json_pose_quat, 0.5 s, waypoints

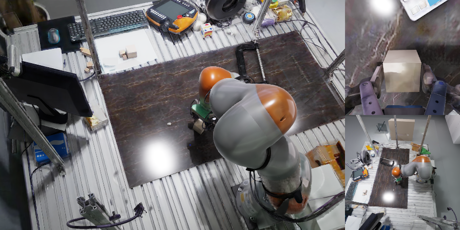R 409 121 42, 0 0 -100, -86 -51 0, 57. Camera -88 536 1349, 40 -20 -89, -32 -94 7
{"arm": {"position": [0.409, 0.121, 0.042], "rotation": [0.001, -0.869, 0.495, -0.001], "gripper": 0.057}}

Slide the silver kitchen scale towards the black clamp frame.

{"arm": {"position": [0.409, 0.121, 0.053], "gripper": 0.064}}
